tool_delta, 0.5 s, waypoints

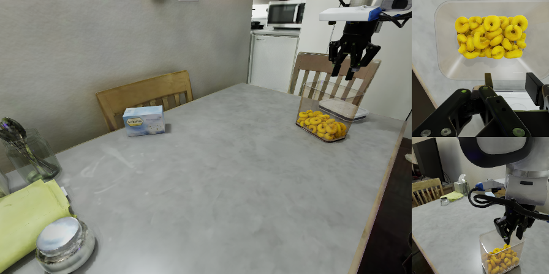R 422 180 632, -6 100 -3, -37 1 93, 44. Camera 365, -1 53 85, 100 3 0

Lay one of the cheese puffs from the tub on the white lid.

R520484502496502501501
